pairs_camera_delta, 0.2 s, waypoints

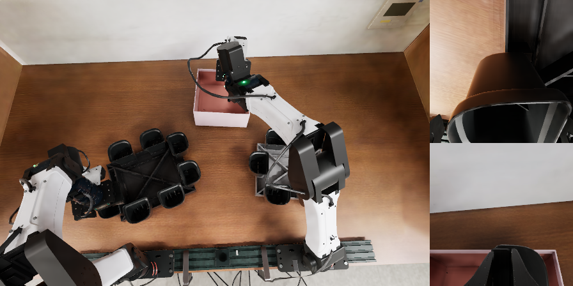R 57 -263 770, 1 -56 83, 100 4 2, 12. L -315 187 693, 9 52 85, 92 -36 13, 86. Camera 794, -1 -37 -93

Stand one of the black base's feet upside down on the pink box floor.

R: position x=+3 y=+16 z=+33 rotation rx=-1.4 ry=+0.9 rz=-0.2 grip=-12 | L: position x=+0 y=+0 z=+1 rotation rx=+0.2 ry=-0.6 rz=+0.1 grip=-1
